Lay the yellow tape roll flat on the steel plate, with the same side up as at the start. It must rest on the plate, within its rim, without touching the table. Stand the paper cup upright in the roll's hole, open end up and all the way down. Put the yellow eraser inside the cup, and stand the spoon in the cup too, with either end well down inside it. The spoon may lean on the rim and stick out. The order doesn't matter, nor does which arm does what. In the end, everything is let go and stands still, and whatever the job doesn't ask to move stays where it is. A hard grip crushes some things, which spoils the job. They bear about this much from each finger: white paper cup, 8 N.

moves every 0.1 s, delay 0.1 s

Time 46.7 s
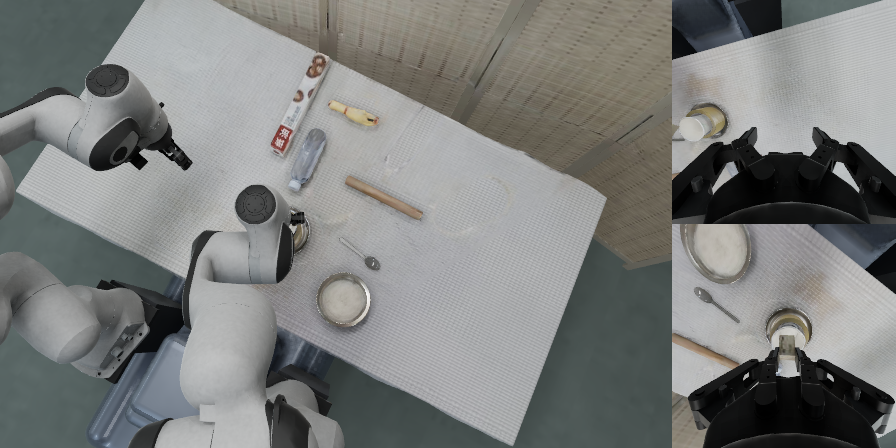C576 R470782317500599514400501493023e472651215 L409768354500600500423500564085e356651262

R499501505
R500500505
R500499505
R501499505
R501499504
R501499504
R501499504
R501499504
R501499504
R501499504
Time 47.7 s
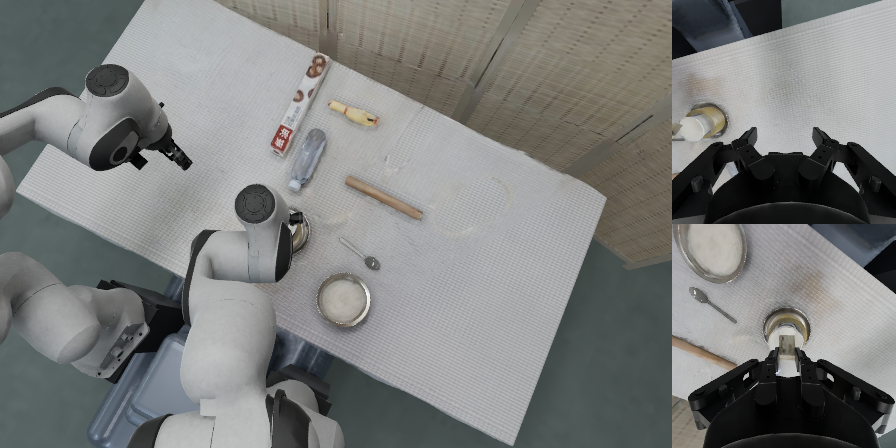C576 R469782318500599514400500494023e472651216 L409768354500600500423500564085e356651262

R501499503
hold
hold
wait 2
R501512500
R502522500
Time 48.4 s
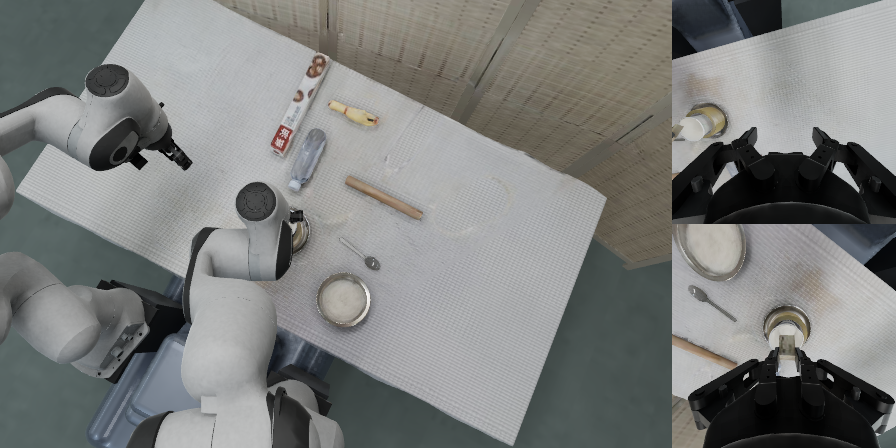C576 R469782319499599514400500495023e472651218 L409768354500600500423500564085e356651262

R502523500
R502526500
R502524500
R502518500
R502516499
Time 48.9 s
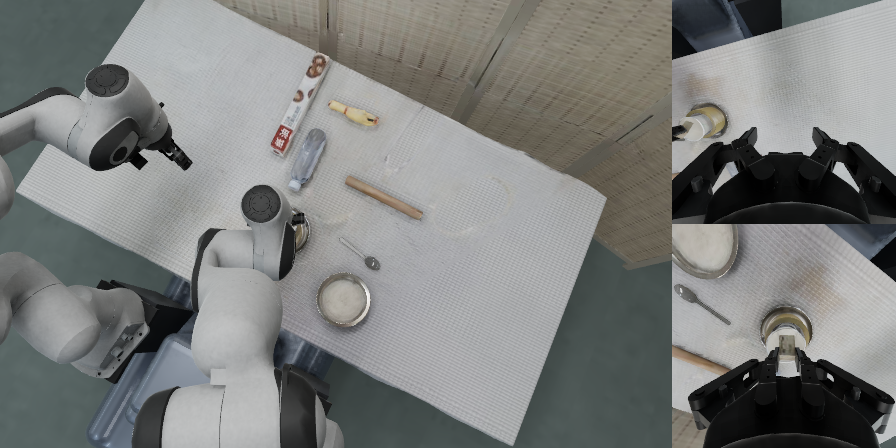C576 R469790319498599513400499495023e474652224 L409768354500600500423500564085e356651262

R502513499
R502509499
R502509499
R503509499
R503508499
